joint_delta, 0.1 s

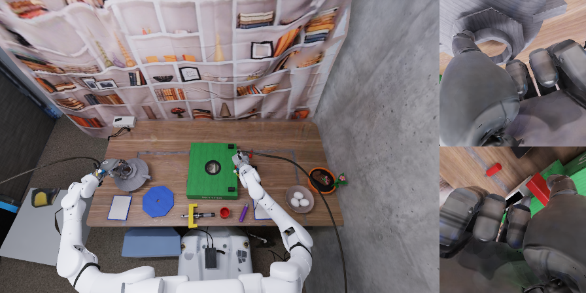R joints -30 -36 -38 -110 -70 -16 60, 600 -152 113, 8 -29 -95, -100 -4 -7, 34, tips -52 -141 232, -48 -182 231, -19 -137 132, 1 -142 128, 18 -151 119. L joints 39 72 20 -67 10 -28 -21, 566 512 126, 1 -11 -99, 96 27 -2, 63, tips -86 129 223, -88 207 222, -42 139 132, -21 145 131, -2 149 119. Camera 58 -13 1304, 49 -2 -87, -1 -100 1

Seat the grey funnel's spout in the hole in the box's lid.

R474464556449573522462502t500499500i500500500m500500500 L552508463497395449500457t500500500i500500500
